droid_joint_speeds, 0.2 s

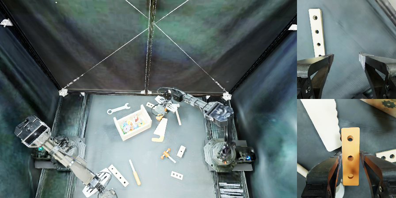R joints -45 26 0 21 67 -108, 267 -108 51, -27 19 -94, 59 81 0, 30. L joints -37 -10 37 1 55 6, -173 229 107, -7 -11 -99, -72 70 -3, 42. Camera -225 26 1227, 45 -3 -89, 1 -100 4

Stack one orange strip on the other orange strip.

[-0.02, 0.07, 0.01, 0.01, -0.07, -0.04, 1.00, 0.00, 0.00, 0.00, 0.00, 0.00, 0.00, 0.29]
